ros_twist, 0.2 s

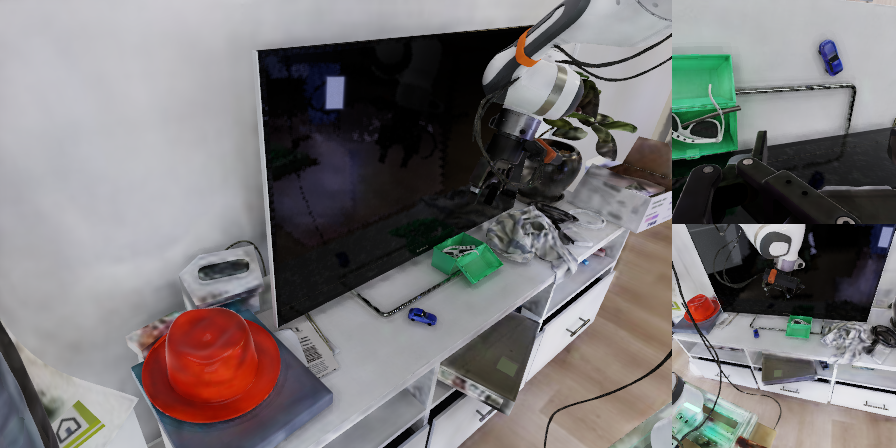R 570 -96 265, -1 35 -94, -23 91 35, 88. Camera -40 624 721, 75 -42 -51, -47 -88 2

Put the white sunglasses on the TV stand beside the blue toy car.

twist: {linear: {x: 0.044, y: -0.168, z: -0.216}, angular: {x: -0.07, y: -0.10, z: 0.02}}
gripper: {position: 0.088}
